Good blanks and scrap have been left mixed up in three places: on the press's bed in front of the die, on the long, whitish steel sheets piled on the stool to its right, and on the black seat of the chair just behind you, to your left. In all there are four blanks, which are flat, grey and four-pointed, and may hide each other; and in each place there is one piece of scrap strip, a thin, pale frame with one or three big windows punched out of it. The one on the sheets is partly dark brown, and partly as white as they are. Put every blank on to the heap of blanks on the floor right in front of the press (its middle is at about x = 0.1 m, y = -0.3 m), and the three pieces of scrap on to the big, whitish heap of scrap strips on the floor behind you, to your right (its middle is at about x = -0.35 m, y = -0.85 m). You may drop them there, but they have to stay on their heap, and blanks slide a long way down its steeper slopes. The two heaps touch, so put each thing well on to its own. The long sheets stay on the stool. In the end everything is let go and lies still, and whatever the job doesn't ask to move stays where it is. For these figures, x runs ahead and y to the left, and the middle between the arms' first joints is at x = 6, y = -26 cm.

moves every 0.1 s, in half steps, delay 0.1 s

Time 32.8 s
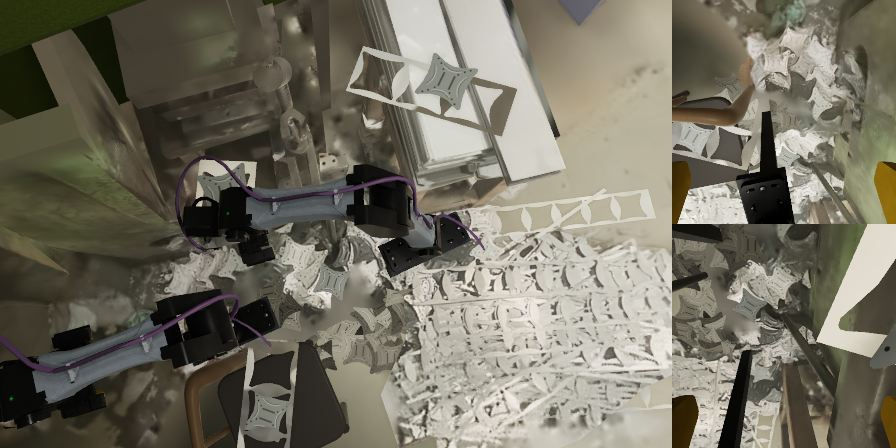C578 R455742295494599508470491595092 L384720225481598504472491596093

R442498555492494503500 L523508457498478478500
R457498545493496502500 L523506468499482480500
R459500546490496503500 L525508469499482480500
R458502542489494502500 L525508469499482480500
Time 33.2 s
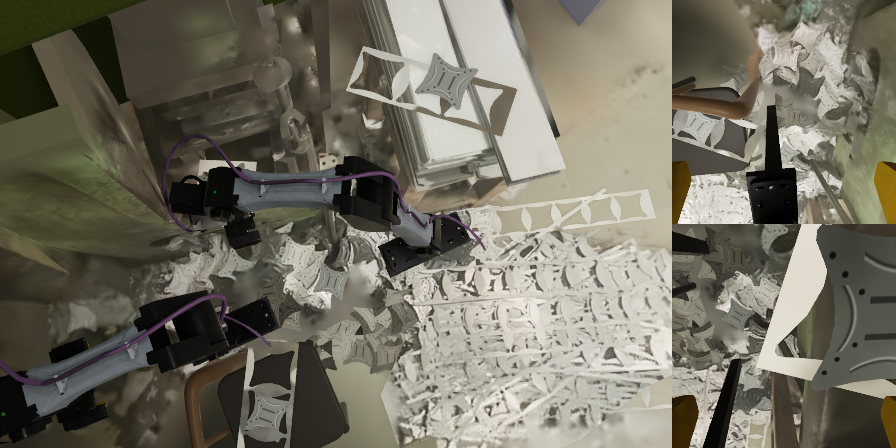C578 R447741304491599509471489595092 L385721219486599501464494593093

R452506541488494504500 L525508464499480480500
R459508544489496502500 L525508469499482480500
R475508525489494500500 L522502481500486483500
R482510514490494498500 L521500485499488485500
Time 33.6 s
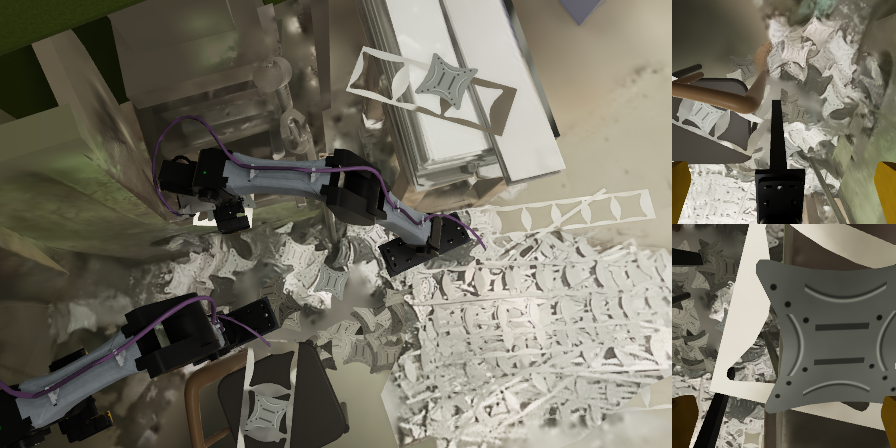C578 R441742311489599507471490595092 L385723215491600500457496590093

R485514511488494498500 L520500486501488486500
R482516514488496498500 L523500485501488486500
R485518518490496498500 L522500487501490486500
R488516515490496498500 L521500489501490486500
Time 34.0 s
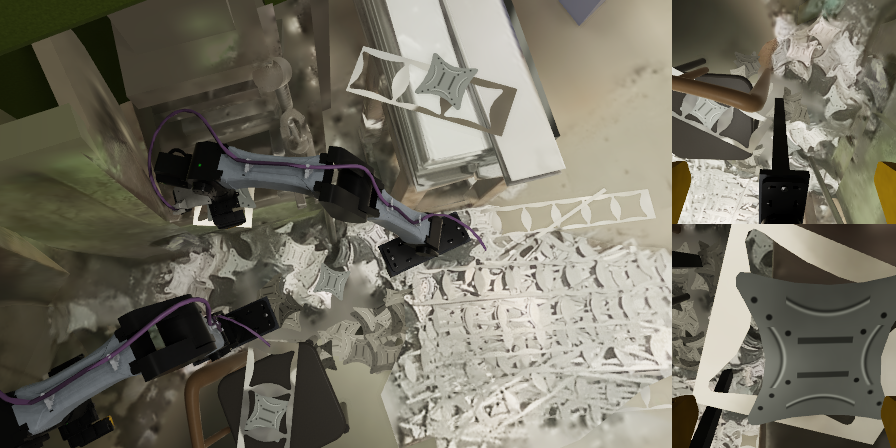C578 R438743314489599505469491595092 L386724212493600498453498588093

R487514510490496498500 L521500491501492486500
R486512509489496500500 L521500491501490486500
R486514509489498500500 L521500491503490486500
R490514509490498498500 L520498493502492488500
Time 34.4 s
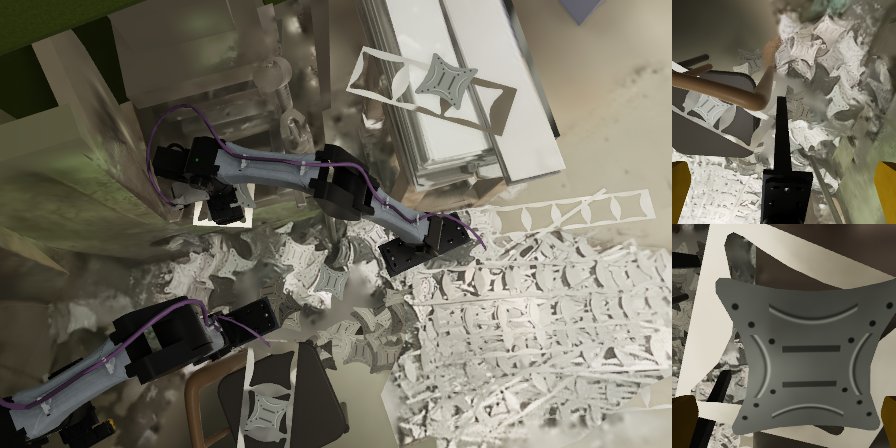C578 R437744316489599504469492595092 L386725210495600498451499587093

R492510505492498499500 L521496495502494488500
R496508500492498499500 L520496499502496488500
R496506499492498499500 L519496501502496488500
R496506499492498499500 L519496501502496488500
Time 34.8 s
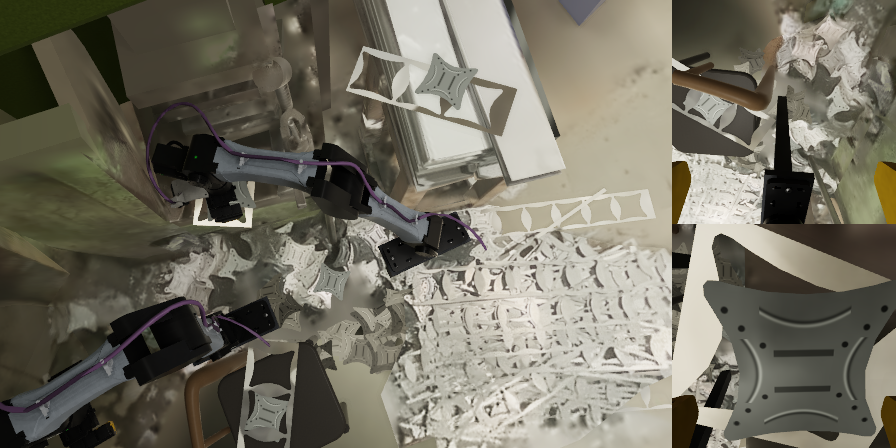C578 R436745317489599504469493595092 L386725209495600498449500586093

R496506499492498499500 L519496501502496488500
R496506499494498500500 L518498503504496491500
R498506499 L516500504503496493500
L511500504502498494500
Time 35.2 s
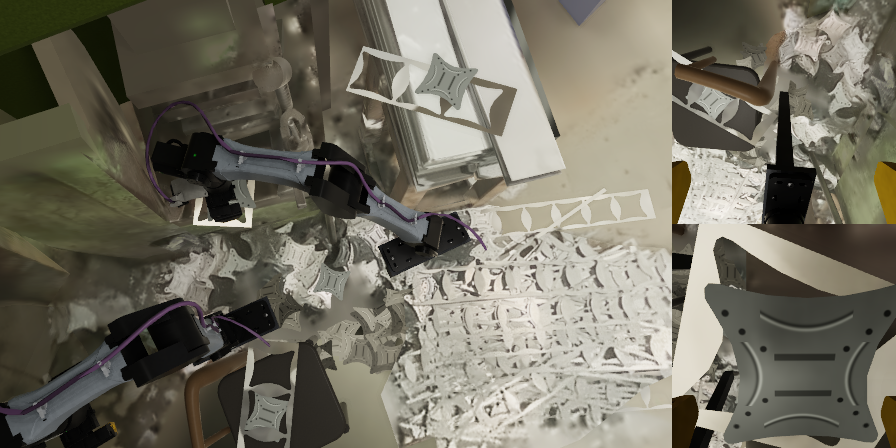C578 R436746317489599501468495595092 L387724209498600498448501586093

L506500502
hold
hold
hold
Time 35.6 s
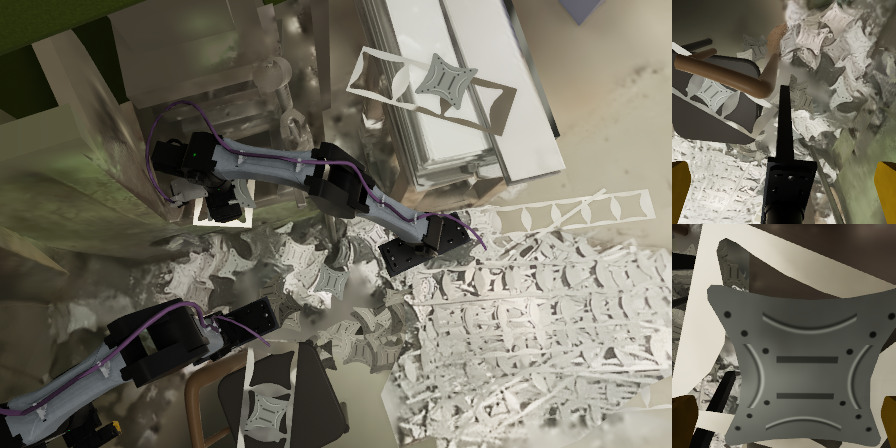C578 R436746317489599500468496595092 L389724209501600499448501585093

hold
R499512508500502496500
R497522514500502494500
R496528516499504491500
R501528513500504489500
R503518510501502492500
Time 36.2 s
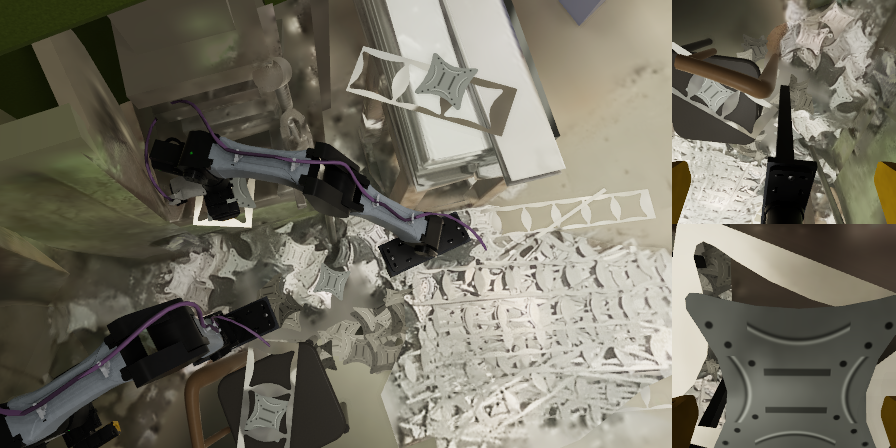C578 R434749319492600500469497595092 L389724209501600499448501585093

R507508505
R507500503
R505498504
R505498504
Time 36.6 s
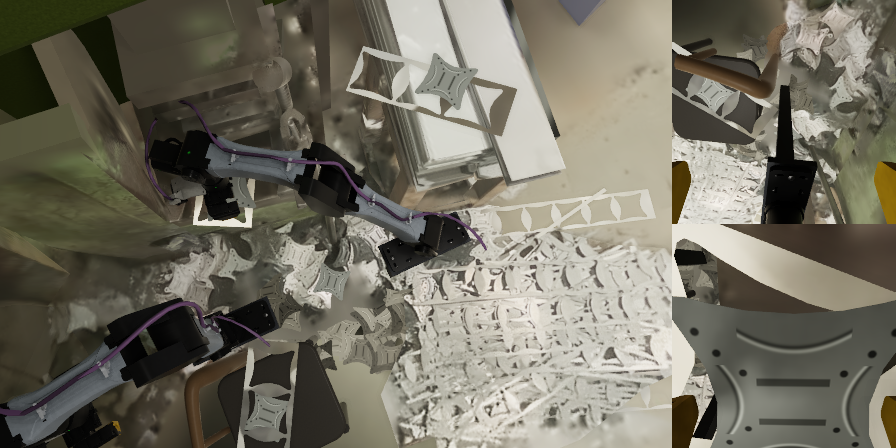C578 R434751319494600499469499595092 L389724209501600499448501585093

R505498504
R503500503
R503506503
R503510503
R503516503
R503522503
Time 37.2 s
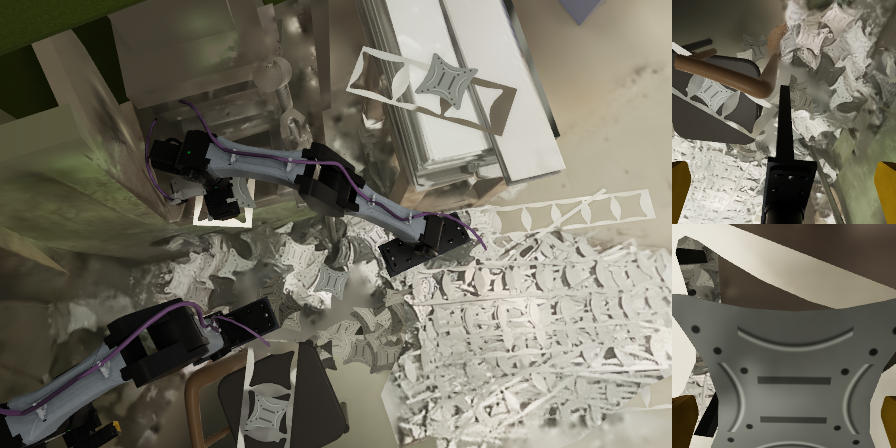C578 R434751319494600499469499595092 L389724209501600499448501585093

R501524503
R494516504
R497516503
R499516504
R497516503
R497516503
R497516503
R497516503
R497516503
R497504503
R497490503
R494490504
R492490505
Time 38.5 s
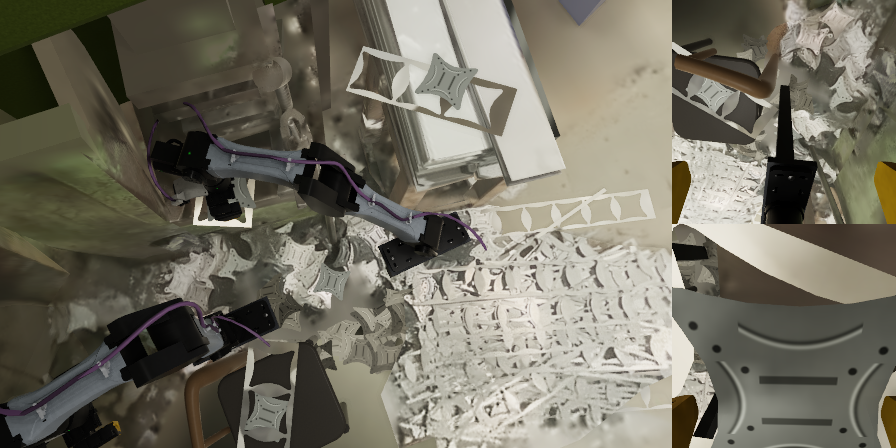C578 R435751319495600499469499595092 L389724209501600499448501585093

R496498505
R501504503
R503508503
R501506503
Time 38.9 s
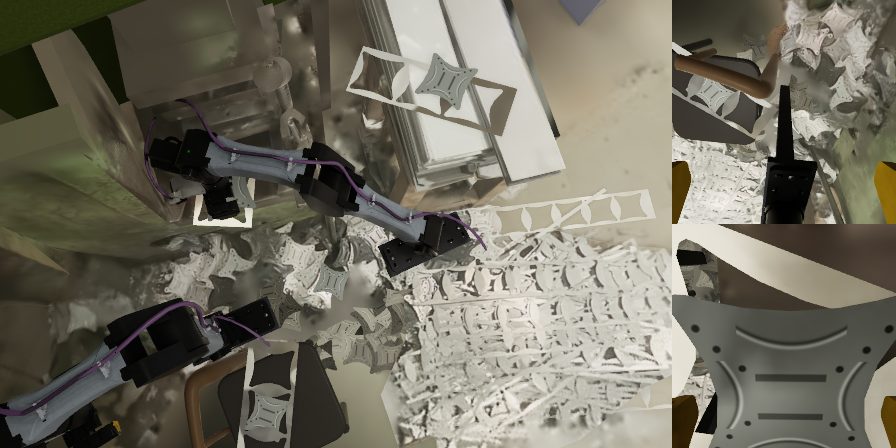C578 R434750319494600499469499595092 L389724209501600499448501585093

R501506503
R501504503
R499508502
R499512502
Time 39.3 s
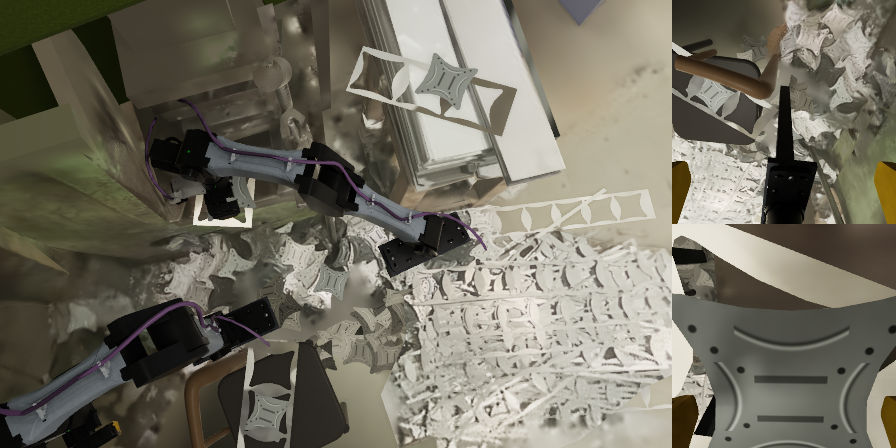C578 R434751320494600499469499595092 L388724209501600499448501585093

R499518502
R501522503
R501526503
R497520503
R492514503
R494514504
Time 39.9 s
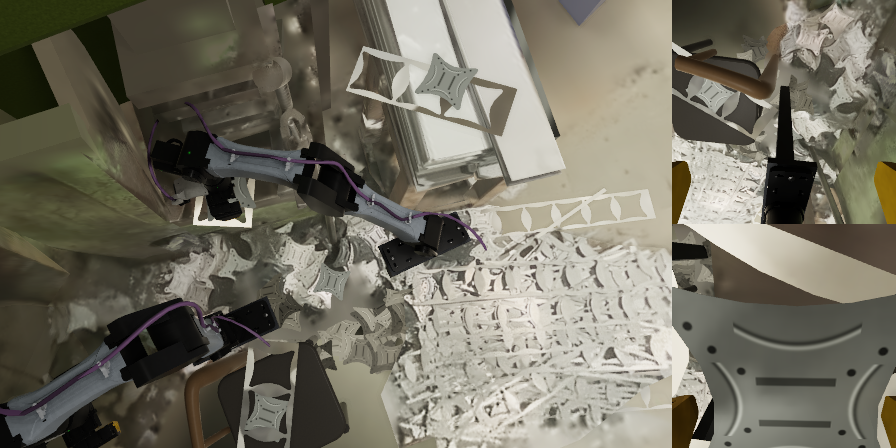C578 R435752319496600499469500595092 L388724209501600499448501585093

R494512504
R495514502
R494514504
R494512504
R494512504
R495500502
R495486502
R495486502
R492486503505500504500
R495490502
R495492502
R496492500
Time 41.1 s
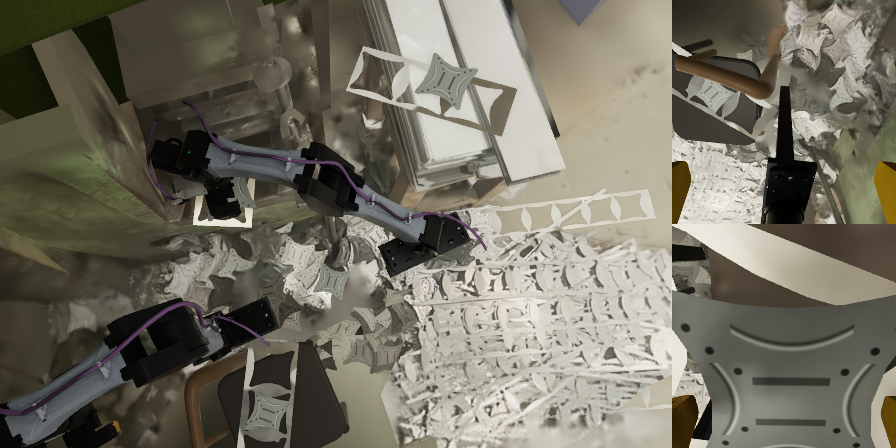C578 R435752320495600500469499595092 L388724209501600499448501585093

R496492500
R496492499
R494492498
R494498498
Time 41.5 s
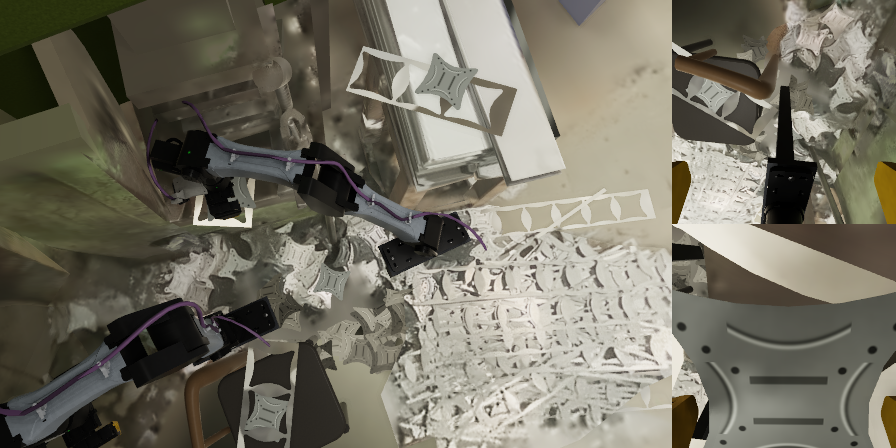C578 R435752320495600501469498595092 L388724209501600499448501585093

R496502499
R496510500
R497516501
R500520500
R501518498
R501512496
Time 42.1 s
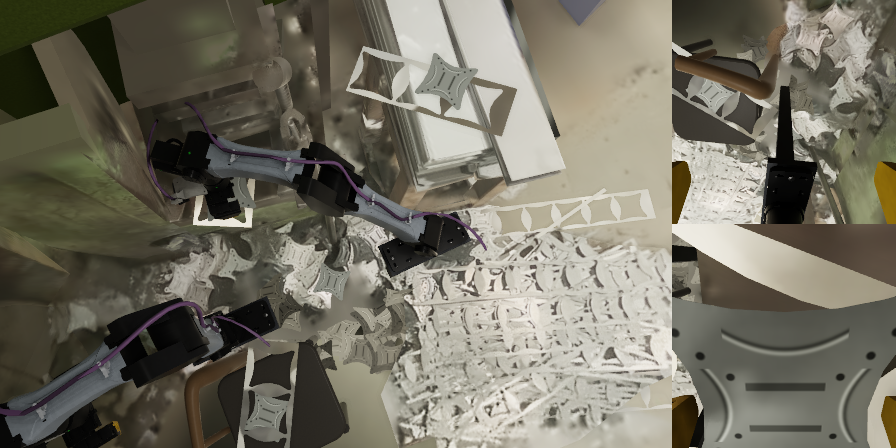C578 R435753320495600501469497595092 L388724209501600499448501585093

R501512496
R503512497
R503512497
R503512497
R503512497
R503512497
R503512497498500499473
R503512497498500499473
R502512494498500499483
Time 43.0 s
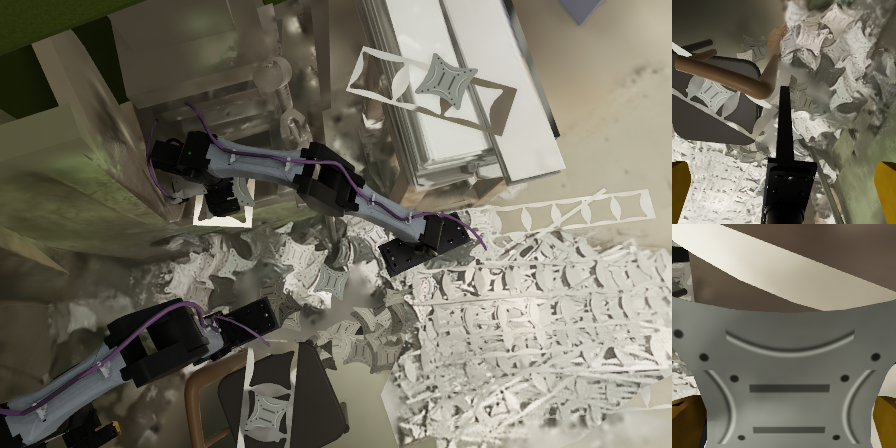C578 R434753321494600502470496595083 L388724209501600499448501585093

R505512493496500499483
R505512493496500499483
R507512494
R505512493
R505512493
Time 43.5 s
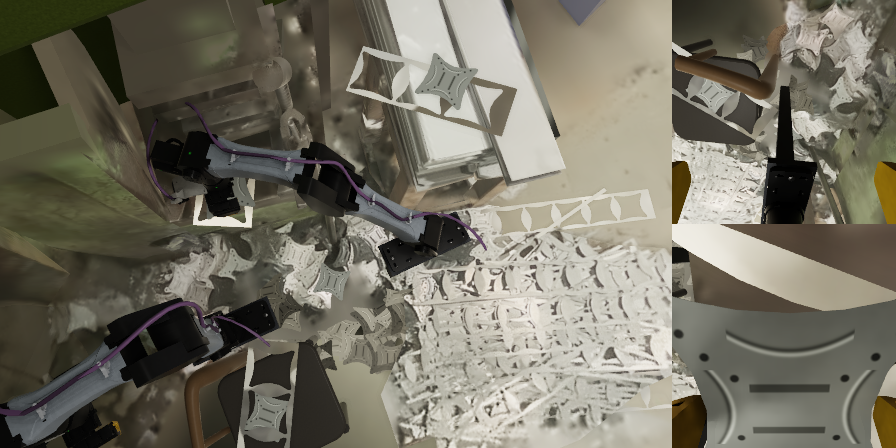C578 R434753321494600502470496595083 L388724209501600499448501585093

R505512493
R505512493
R505502491
R508492490
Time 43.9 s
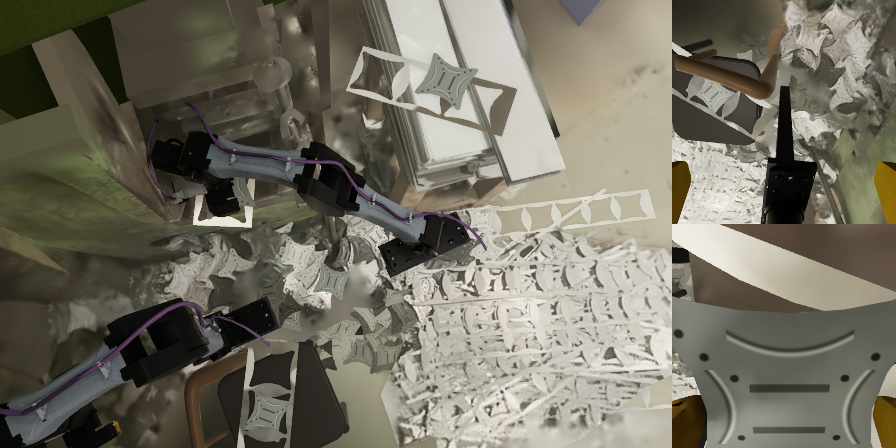C578 R434753321494600503470496595083 L388724209501600499448501585093

R509474488
R508456486
R516428470496498500490
R520408454492496503490
R530412428489494502490
R531404409485492505490
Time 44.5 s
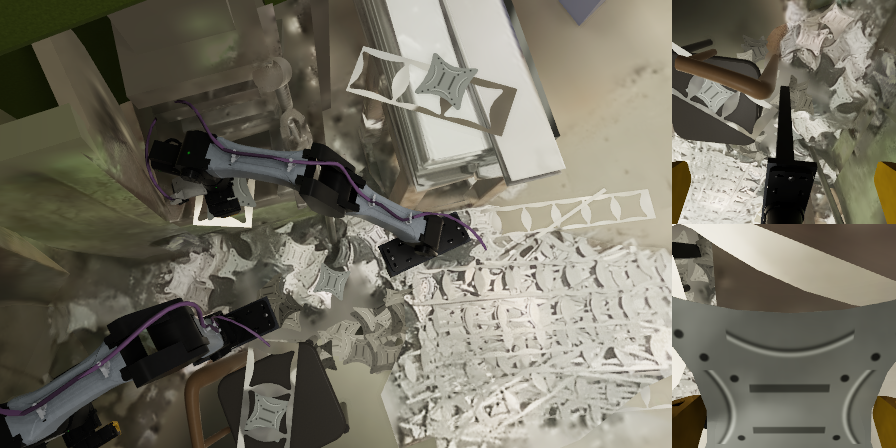C578 R435750320495600502469497595083 L388724209501600499448501585093

R531402398484492507490
R530422417485496505490
R537442420484496498490
R544454419483498493490
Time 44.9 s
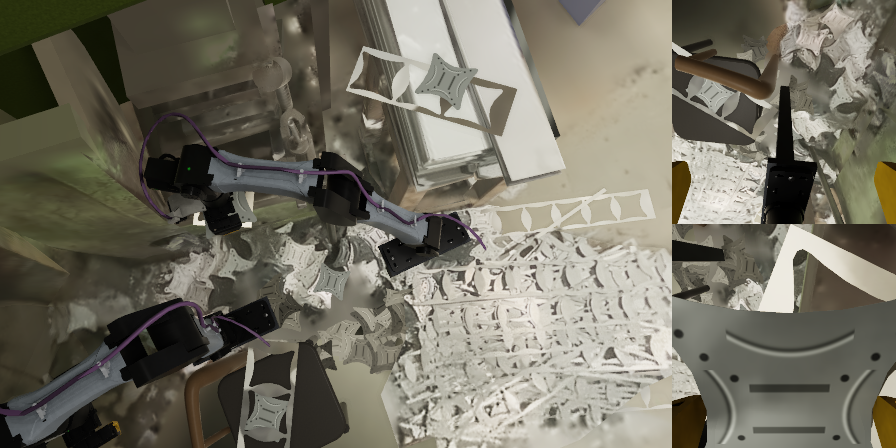C578 R438740307493600498463500593083 L388724209501600499448501585093

R553452409481496493490
R544450419484496496490
R551444419484498496490
R558446422483500493490
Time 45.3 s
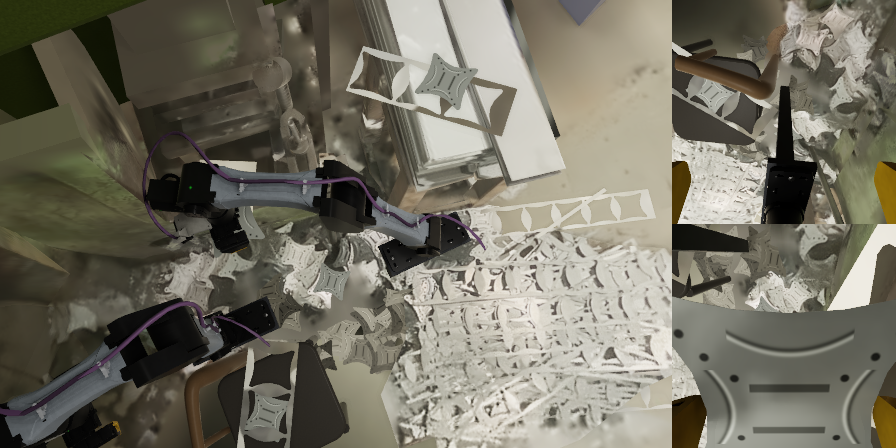C578 R443739296498600493460506591083 L388724209501600499448501585093

R570452418482498491490
R559456431484500492490
R567458434485500490490
R574462436485500488490
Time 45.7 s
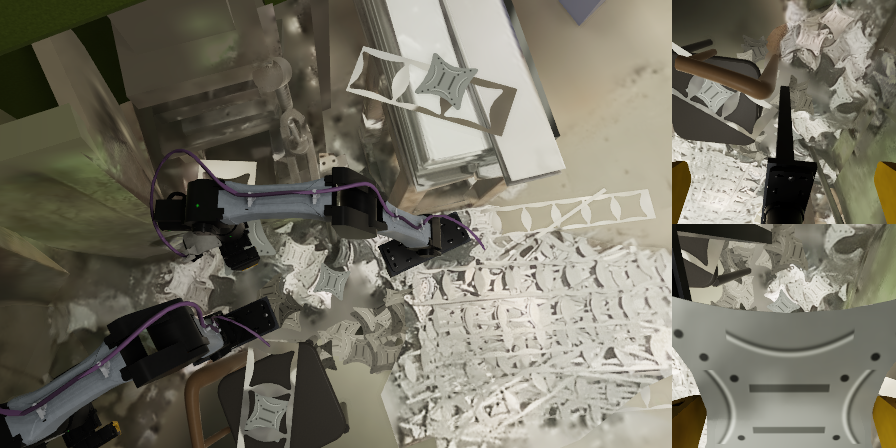C578 R449737287503599489458511590083 L388724209501600499448501585093

R589464431485500483490
R573462440485500488490
R577466446487500484490
R586474454489500479490
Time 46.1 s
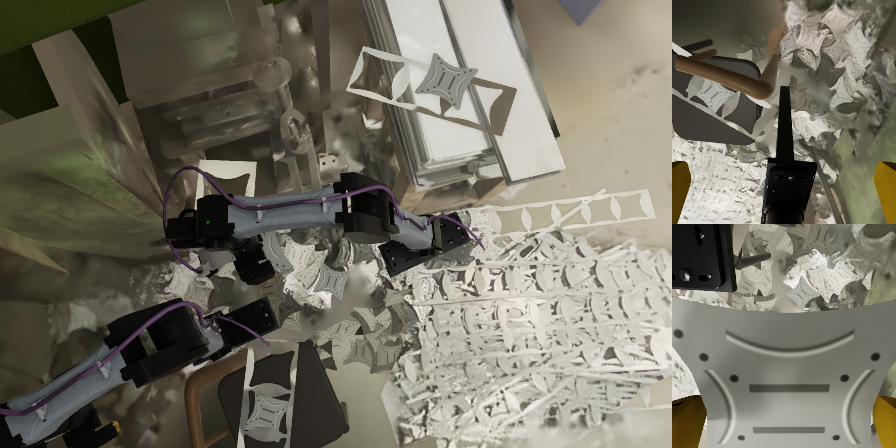C578 R458736280510598486457517589083 L388724209501600499448501585093

R602480454491498473490
R587476459492498477490
R583488474499498474490
R583502489508496469490
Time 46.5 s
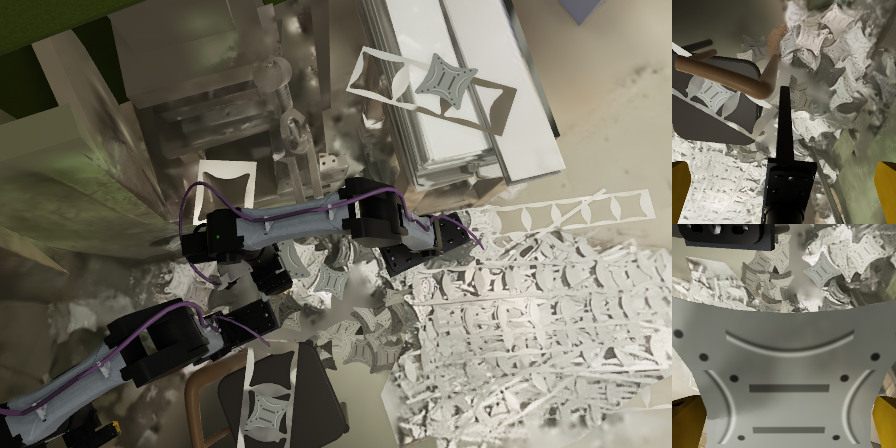C578 R469738274521597485456523587083 L388724209501600499448501585093

R576502497510496469490
R556516515515500473490
R536532535519504478490
R526554549526506476490
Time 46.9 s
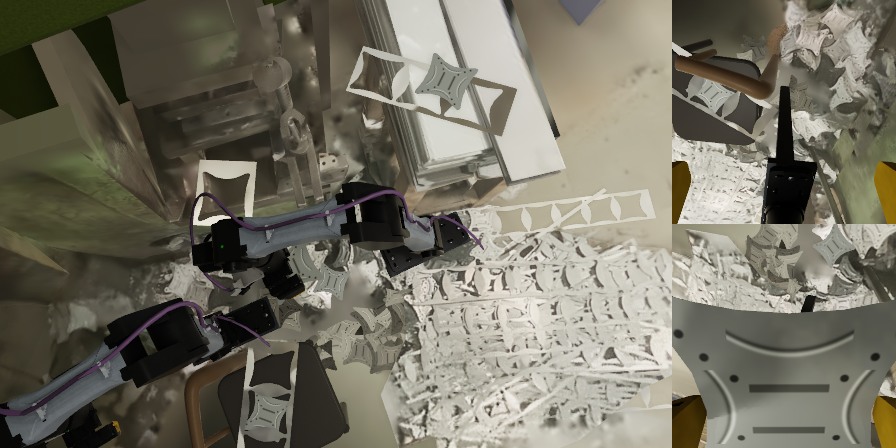C578 R476741273531594488457525586083 L388724209501600499448501585093

R517572551525510480490
R508582552523512485490
R503582553522514493490
R500558539516512498490
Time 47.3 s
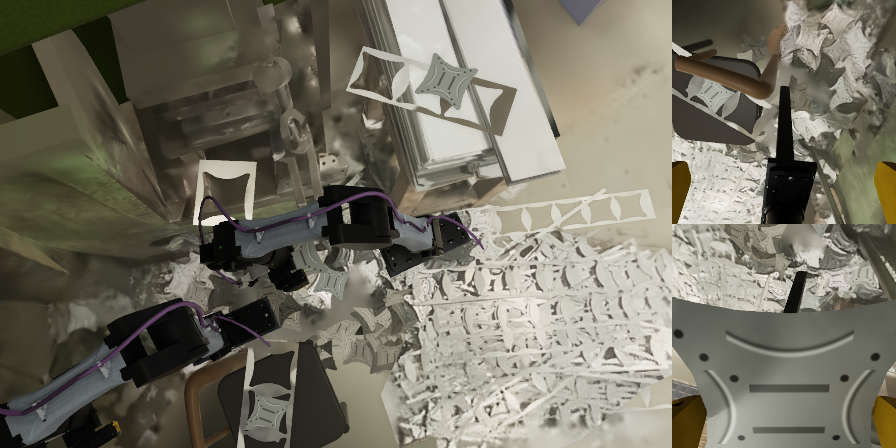C578 R479751279540592497461520590083 L388724209501600499448501585093

R510558530513508499490
R523564524511506498490
R536576523512504496490
R527558519510504497490
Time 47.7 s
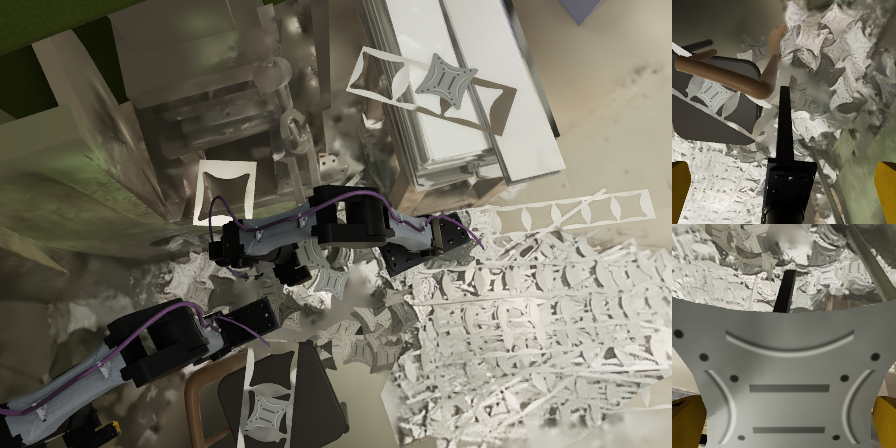C578 R481763283540592501464514592083 L388724209501600499448501585093

R529558513506500500490
R535560509504498501490
R553566508504494500490
R536548506504494501490
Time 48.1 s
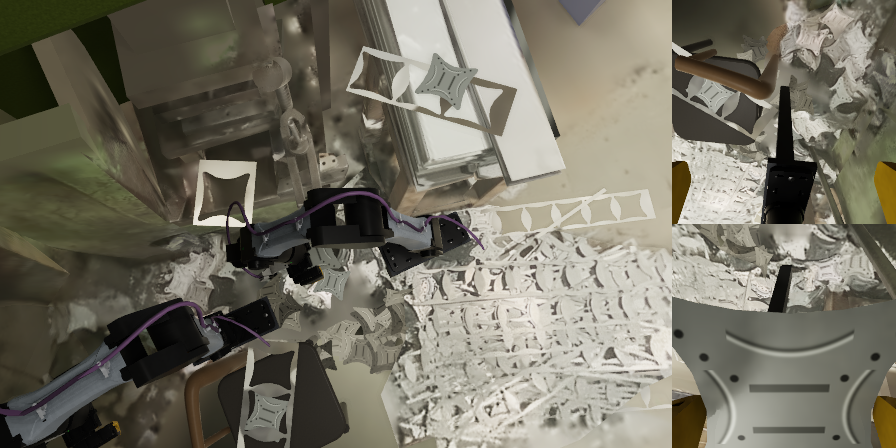C578 R486773285541591503463513592083 L388724209501600499448501585093

R532546502502490505490
R531552497500486506490
R548562493499482504490
R535546492499484502490
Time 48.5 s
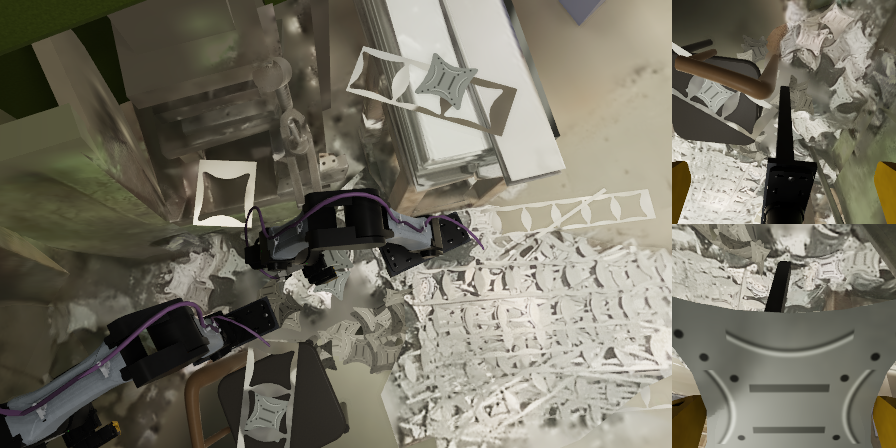C578 R494782286540591505462512592083 L388724209501600499448501585093

R525554490498480506490
R521566489497476507490
R532580489497472507490
R525562490499476504490
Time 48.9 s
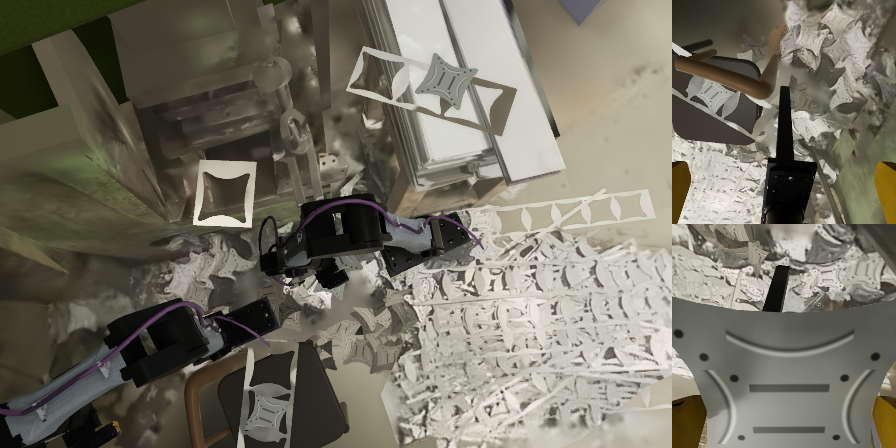C578 R500791284537593507454512588083 L388724209501600499448501585093

R504564489496474509490
R487570484495472513490
R488584482494468515490
R495566485496474509490
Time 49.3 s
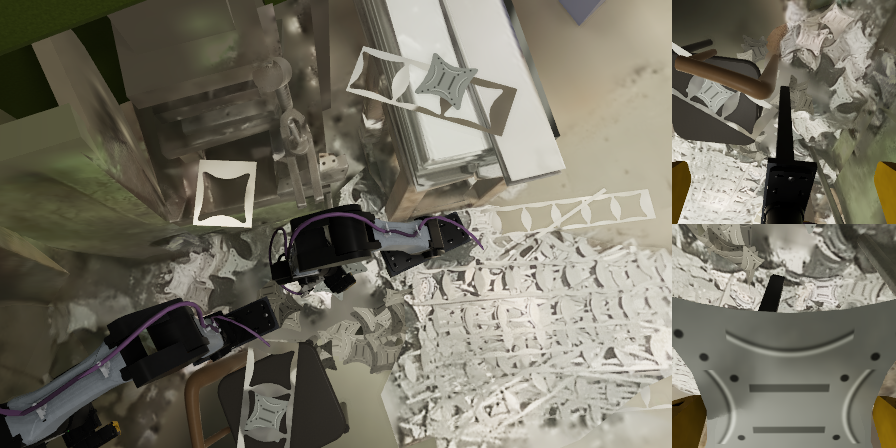C578 R503804282532594509442512581083 L388724209501600499448501585093

R486564486496476511490
R475568486495476513490
R470582482494472515490
R472564485495476513490
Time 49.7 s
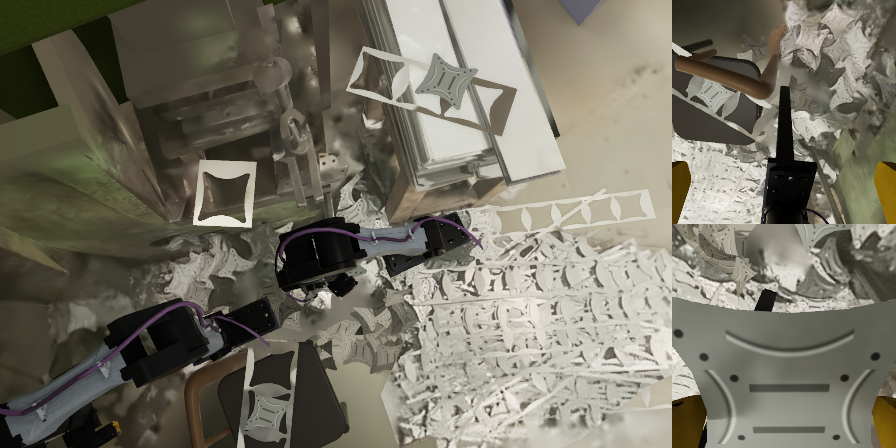C578 R503815280527596510433511574083 L388724209501600499448501585093

R463564484494476515490
R456566485493476517490
R455582485492474516490
R468564490494478510490
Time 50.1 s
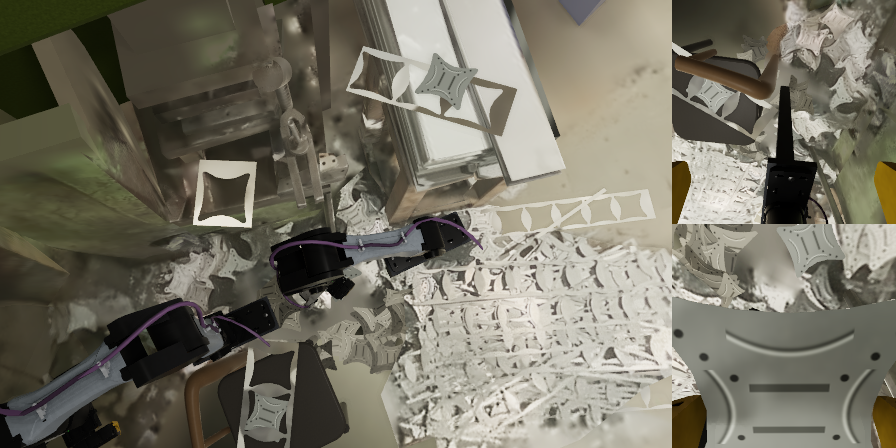C578 R500825279520598509427509567083 L388724209501600499448501585093

R469564492494478510490
R464566494491478512490
R460582497490478513490
R472564500492482510490
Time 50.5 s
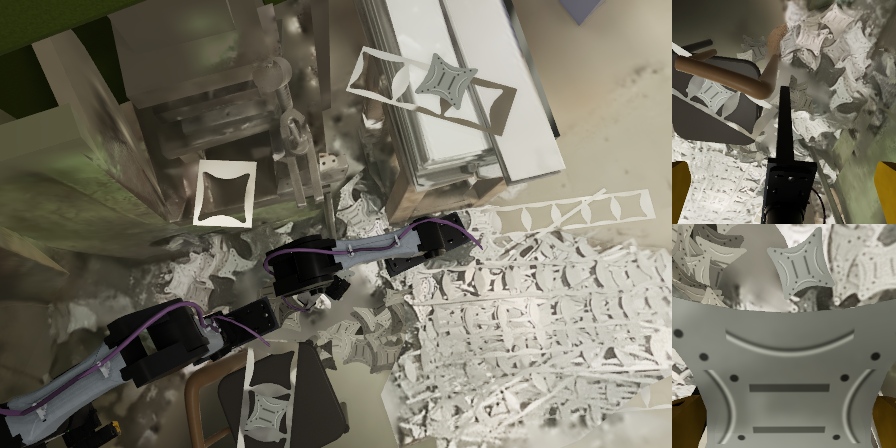C578 R495838277513599507419507558083 L388724209501600499448501585093

R474564505492484510490
R470566510489484511490
R465582512489482513490
R477564510490484509490
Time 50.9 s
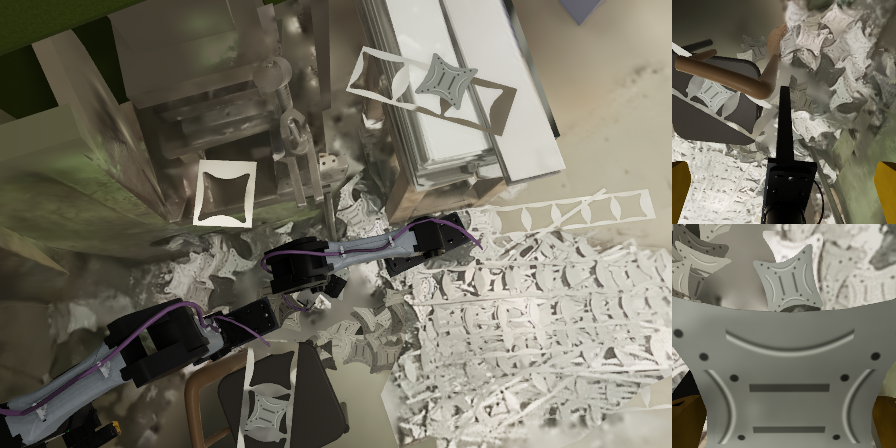C578 R491849279508600505414504552083 L388724209501600499448501585093

R484564509491484507490
R484568507490482509490
R483584511487480510490
R493566508488484508490
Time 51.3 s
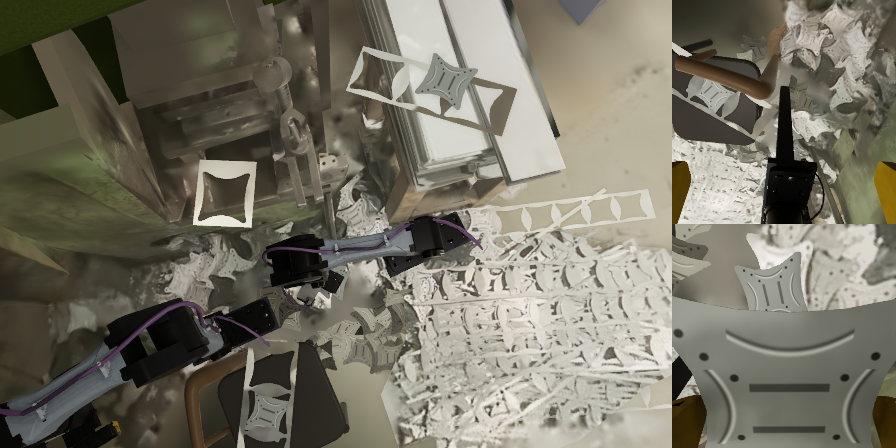C578 R489861282503600504411501545083 L388724209501600499448501585093

R506564502491482507490
R508564495492480510490
R505570491492480510490
R511562494493482508490
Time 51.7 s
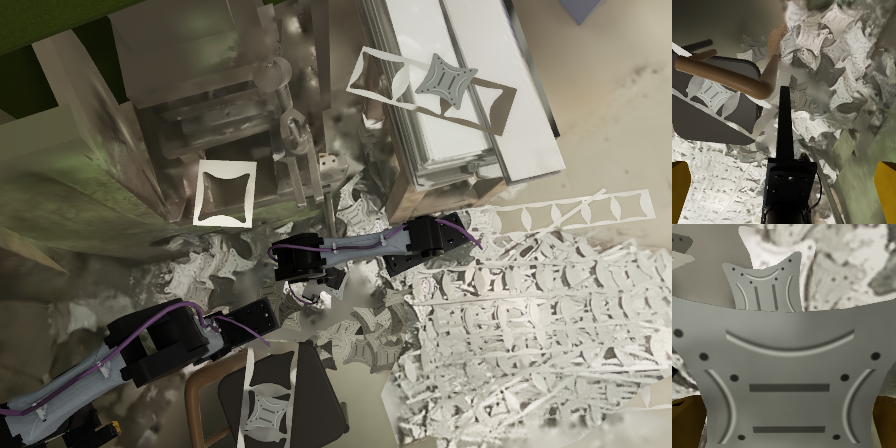C578 R491872284499600502408498539083 L388724209501600499448501585093

R505538493493486506490
R502526488495488507490
R502522484495490507490
R505524482496490505490
